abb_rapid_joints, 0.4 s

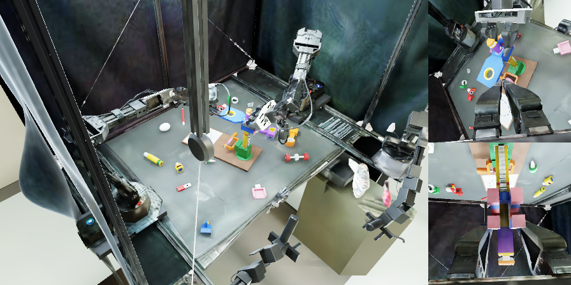R joints 29 16 -1 -45 88 -69, -64 -47 207, 69 22 -69, -30 95 1, 36. L joints 6 -23 30 -31 35 76, -20 71 292, -24 -78 -58, -67 57 -48, 0. Camera -682 661 1017, 54 -46 -71, -66 -75 0
T_ROB_R: MoveAbsJ [29.4,16.3,-1.3,-45.1,87.8,-69.4], vmax, fine, tool0;
T_ROB_R: g_MoveTo 35.6;
T_ROB_L: MoveAbsJ [5.7,-23.5,29.5,-31.3,34.6,76.2], vmax, fine, tool0;
T_ROB_L: g_MoveTo 0.0;

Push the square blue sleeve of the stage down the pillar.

T_ROB_R: MoveAbsJ [29.6,16.5,-0.5,-45.4,87.2,-69.1], vmax, fine, tool0;
T_ROB_R: g_MoveTo 0.0;
